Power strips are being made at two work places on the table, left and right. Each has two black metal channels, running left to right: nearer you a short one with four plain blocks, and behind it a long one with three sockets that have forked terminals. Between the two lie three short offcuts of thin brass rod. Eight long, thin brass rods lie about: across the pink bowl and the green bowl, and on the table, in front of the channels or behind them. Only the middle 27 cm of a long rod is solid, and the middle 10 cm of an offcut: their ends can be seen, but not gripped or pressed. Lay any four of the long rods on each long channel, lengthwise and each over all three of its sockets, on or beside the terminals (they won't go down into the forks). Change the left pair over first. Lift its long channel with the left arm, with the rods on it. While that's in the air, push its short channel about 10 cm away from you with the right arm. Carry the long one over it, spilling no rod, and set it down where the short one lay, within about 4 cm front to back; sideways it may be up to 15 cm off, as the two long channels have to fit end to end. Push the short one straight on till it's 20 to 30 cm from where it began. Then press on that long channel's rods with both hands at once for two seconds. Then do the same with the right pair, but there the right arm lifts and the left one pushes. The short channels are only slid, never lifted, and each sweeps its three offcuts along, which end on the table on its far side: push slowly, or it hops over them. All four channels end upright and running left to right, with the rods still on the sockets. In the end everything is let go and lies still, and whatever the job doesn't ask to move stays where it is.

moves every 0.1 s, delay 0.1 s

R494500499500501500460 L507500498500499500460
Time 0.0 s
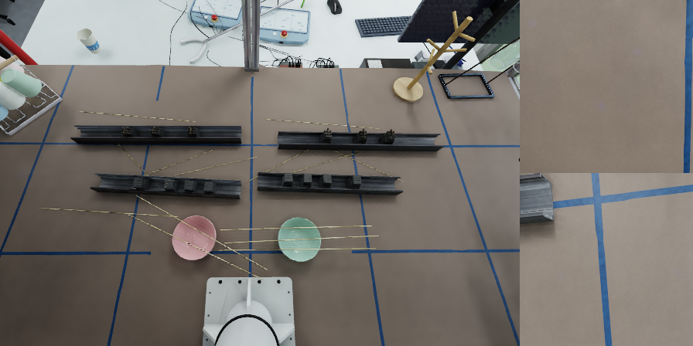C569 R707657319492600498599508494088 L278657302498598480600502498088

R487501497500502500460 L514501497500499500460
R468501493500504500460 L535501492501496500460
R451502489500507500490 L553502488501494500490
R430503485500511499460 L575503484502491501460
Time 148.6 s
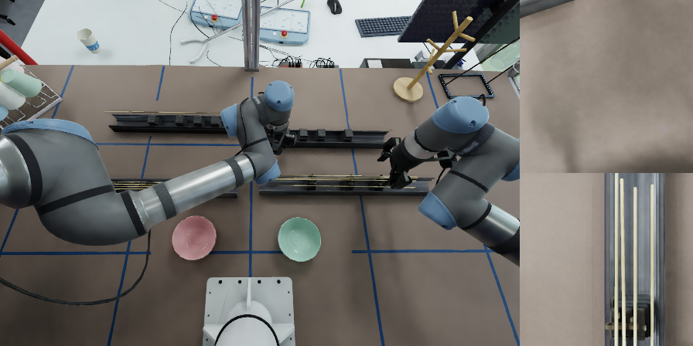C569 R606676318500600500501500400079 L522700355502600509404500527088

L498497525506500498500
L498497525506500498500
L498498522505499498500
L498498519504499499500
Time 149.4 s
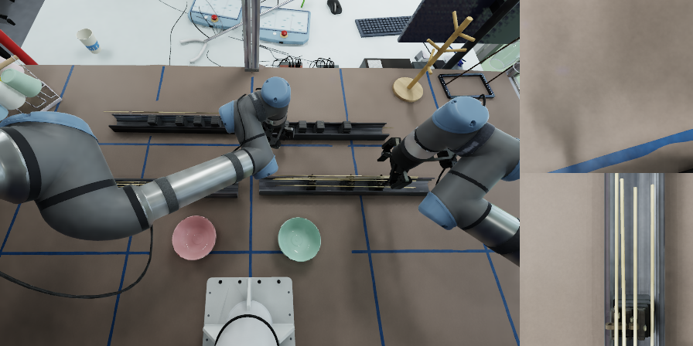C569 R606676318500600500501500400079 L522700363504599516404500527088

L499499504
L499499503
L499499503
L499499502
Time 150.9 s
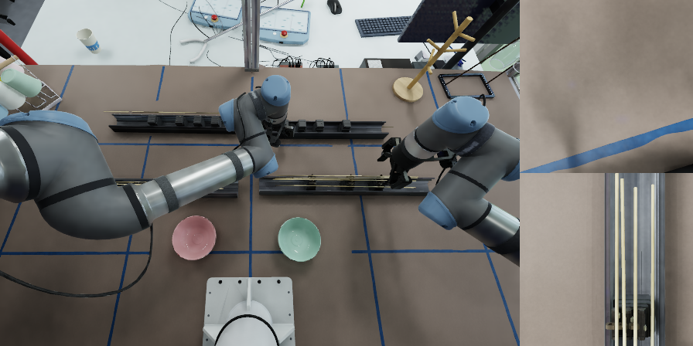C569 R606676318500600500501500400072 L522699364505599516404500529088

R500500500500500500460 L504455484500517500500
R500500500500500500460 L511444474500520500500
R500500500500500500460 L524439460501530499500
R500500500500500500461 L535438448501539498500
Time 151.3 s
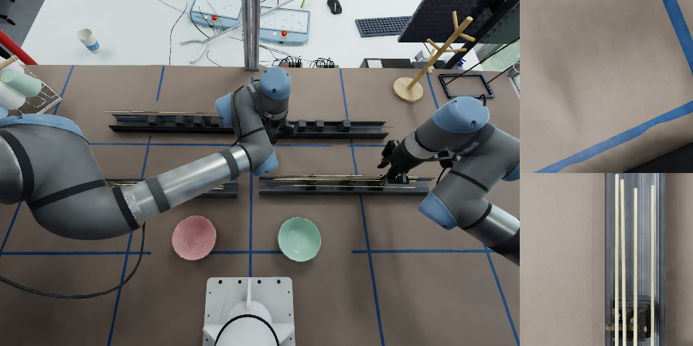C569 R606676318500600500501500400032 L523689361507599516409500542088

R500500500500500500474 L543448439501548498500
R500500500500500500490 L549459432501554497500
L553473428502558497500
L556485425502560497500
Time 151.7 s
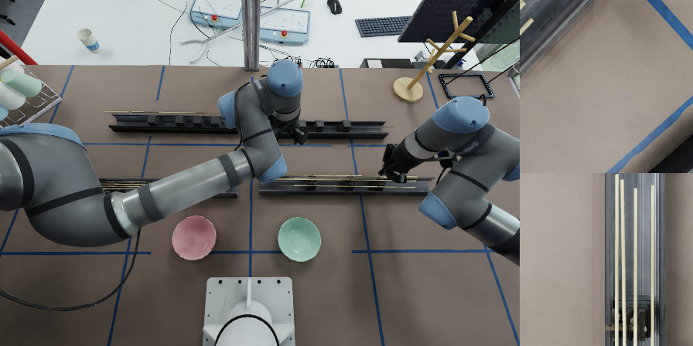C569 R606676318500600500501500400000 L533676349514598513431501572088

L556493424502557497500
L557497425502553497500
L552497432501544497500
L547498440501535498500
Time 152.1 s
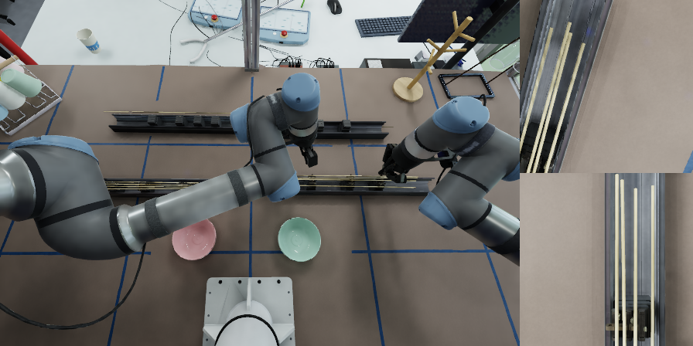C569 R606676318500600500501500400000 L546673331521598506471501596088

L536499454501525498500
L527501465500517499500
L517501477500510499500
L511501486500506500500
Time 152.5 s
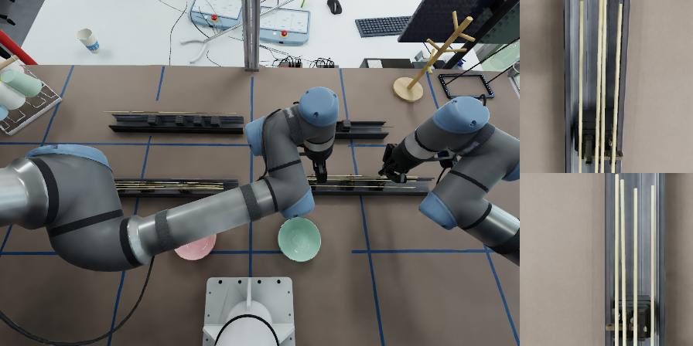C569 R606676318500600500501500400000 L556672320523597501495500600088

L506501492500503500500
L504501495
L502501497
L501501497
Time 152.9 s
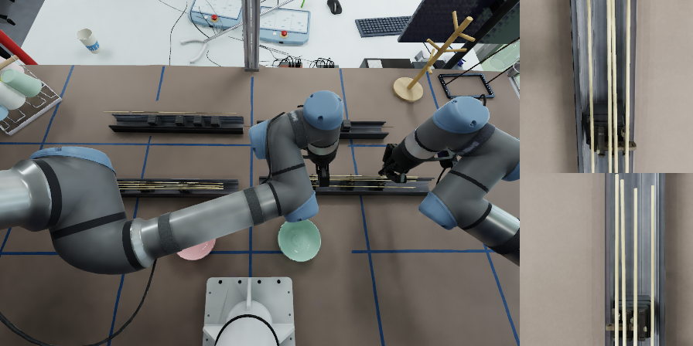C569 R606676318500600500501500400000 L558672318524597500498500600088

L501501498
hold
hold
hold
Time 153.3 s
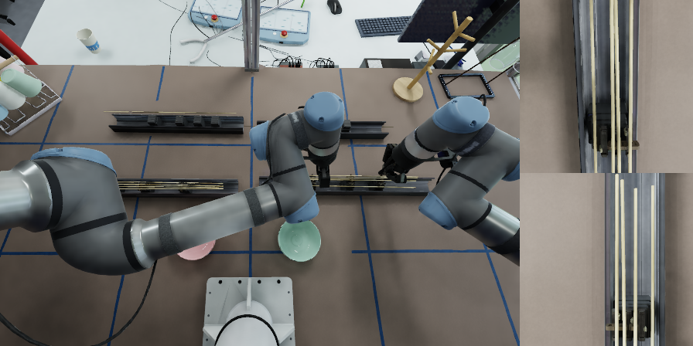C569 R606676318500600500501500400000 L558673317523597500499500600088

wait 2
R500504500 L500504500500500500460
R499507500 L500509500500500500460
R500512500 L500515500500500500460
R500516499 L500519500
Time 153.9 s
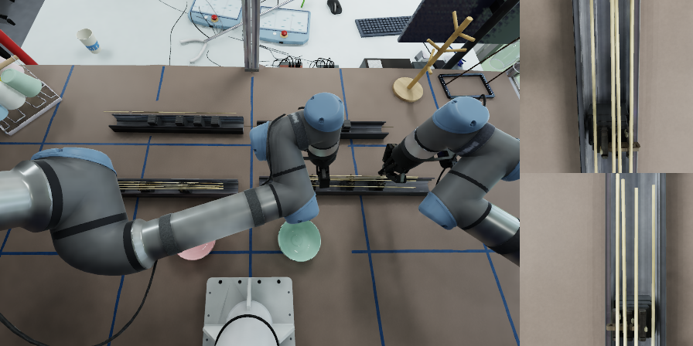C569 R606676318499600500501500400000 L558674317523597500499500600080

R500519499 L500522500500500500460
R500520499 L500523500500500500460
R500518499 L500523500500500500460
R500516500 L500522500500500500460
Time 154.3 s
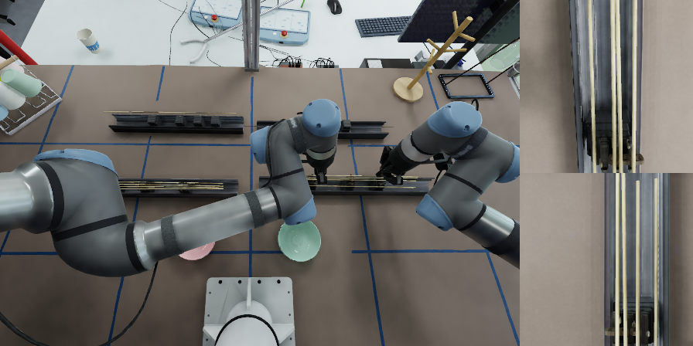C569 R606680318499600500501500400000 L558679317523597500499500600041

R500513500 L500518500500500499467
R500511500 L500514500500500499483
R500508500 L501510500500500499491
R500507500 L500508500500500500492
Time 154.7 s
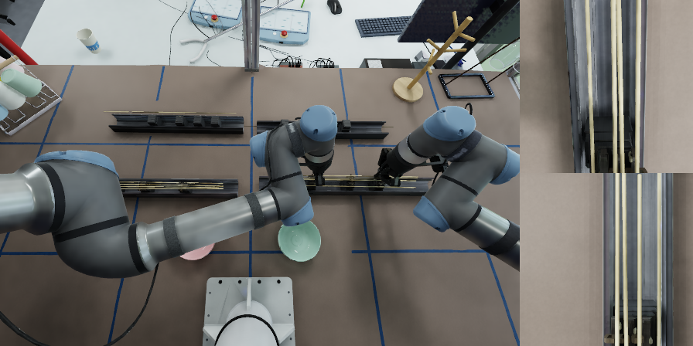C569 R606683318500600500501500400000 L558683317524597500499500600005

R500505500 L499506500
R499503500 L500504500
R499502500 L500502500
hold
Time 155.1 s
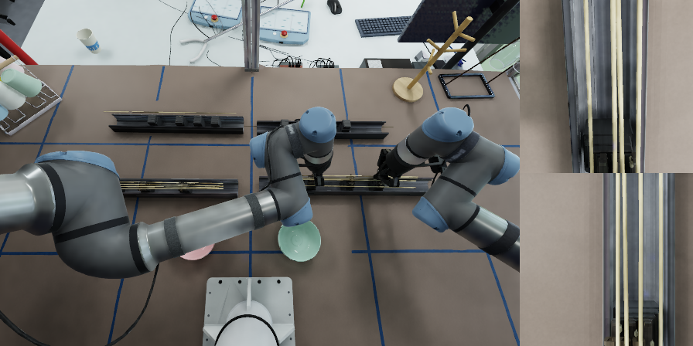C569 R606684318500600500501500400000 L558684317524597500499500600000

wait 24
R500497499 L499498500
R500494499 L499495500
R500491499 L499492500
R500489500 L499490500
R500491500 L499492500
R500494500 L499494501
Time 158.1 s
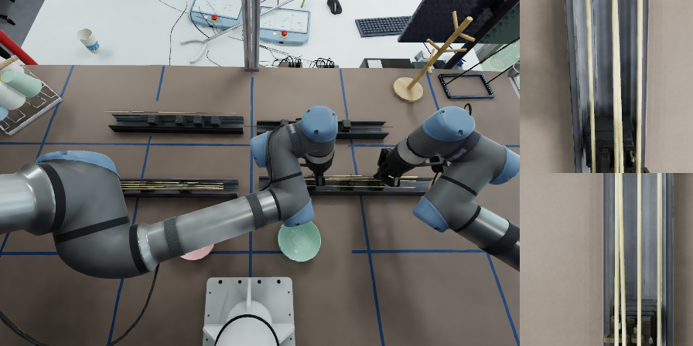C569 R606683318500600500501500400000 L558683317523597500499500600000

R500496500 L498497502
R500498500 L498499502
L498500502
L498500501
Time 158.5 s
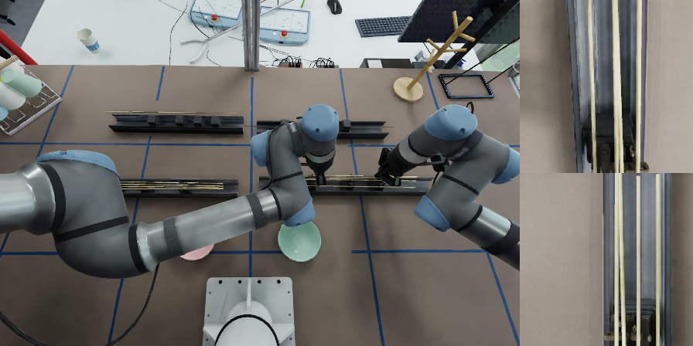C569 R606682318500600500501500400000 L558682317524597500499500600000

L498500501
L498500501
hold
hold
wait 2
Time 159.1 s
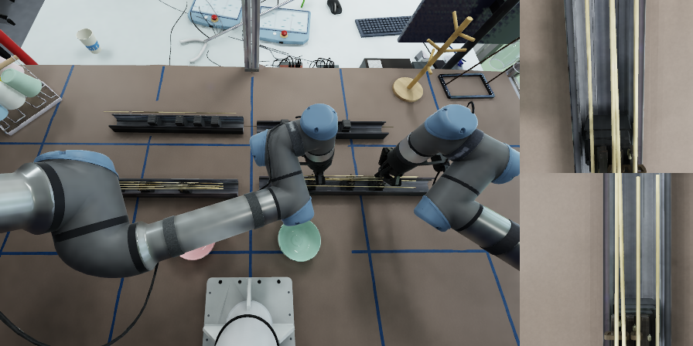C569 R606682318500600500501500400000 L558682317523597500499500600000

hold
R500495500500500500540 L501495499500500500540
R500489500500500500540 L500490499500500500540
R503474498500500500540 L498474498500500500540
R506460497500500500540 L495460497500500500540
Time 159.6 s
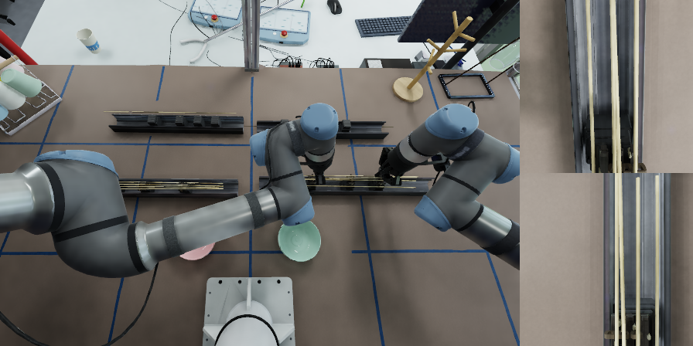C569 R606681318500600500501500400008 L558681317523597500499500600008

R515444492500500500540 L485444493500500500540
R524432488500500500540 L477433489500500500540
R531431484500500500540 L469432485500500500540
R536434481500500500540 L464434482500500500540
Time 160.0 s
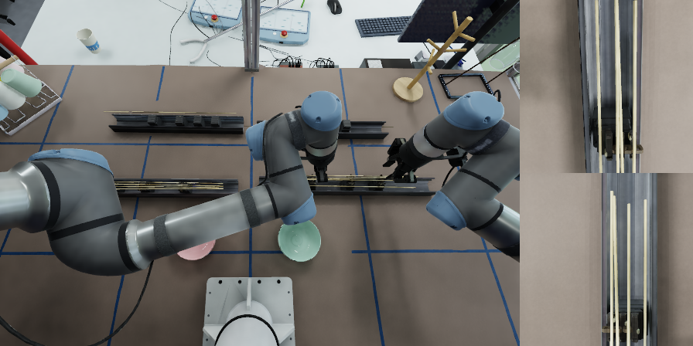C569 R609669316500600500501500400047 L555669316523597500499500600048

R535444482500500500534 L465444482500500500533
R532453483500500500518 L467452484500500500518
R525465486500500500509 L474464487500500500509
R519474490500500500507 L480474490500500500507
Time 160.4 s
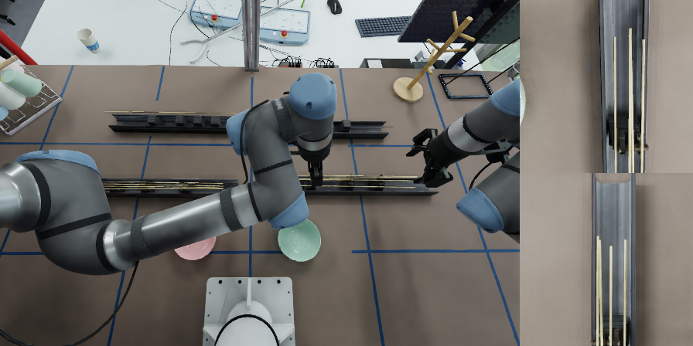C569 R617655313500600500501500400083 L547655311523597500499500600084

R512483493 L487483494
R507490496 L493490496
R504495498 L496495498
R502498499 L499498499
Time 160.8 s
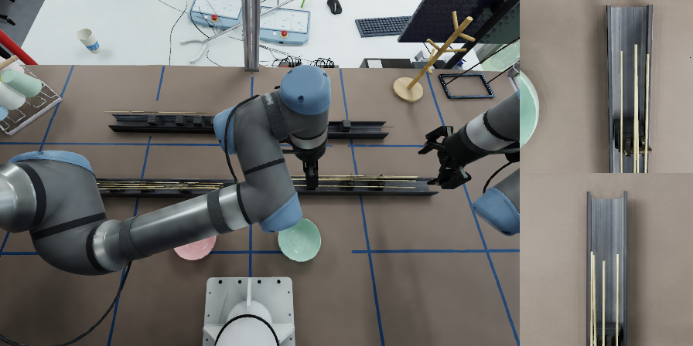C569 R621650311500600500501500400088 L543650310523597500499500600088

hold
hold
hold
hold
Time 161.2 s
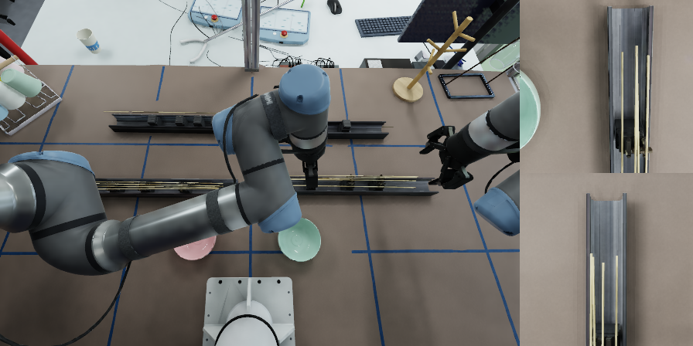C569 R621649311500600500501500400088 L543649309523597500499500600088

hold
hold
hold
hold
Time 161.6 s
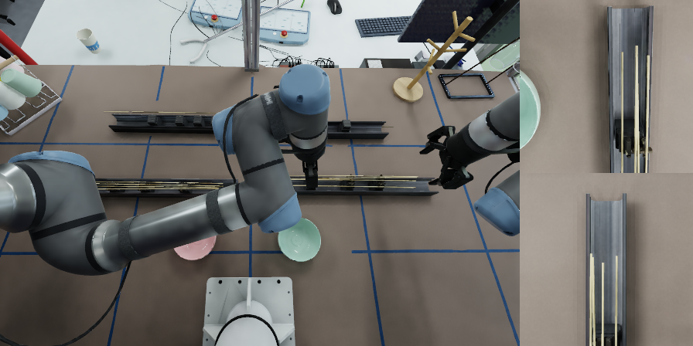C569 R621649310500600500501500400088 L543649309523597500499500600088

hold
hold
hold
hold
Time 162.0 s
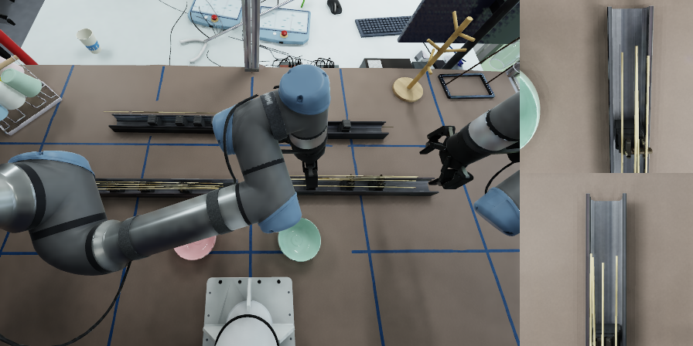C569 R621649310500600500501500400088 L543650309523597500499500600088

hold
hold
hold
hold
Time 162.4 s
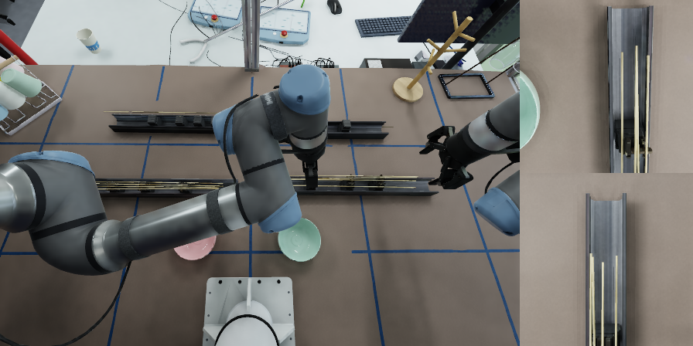C569 R621649310500600500501500400088 L543650309523597500499500600088

done
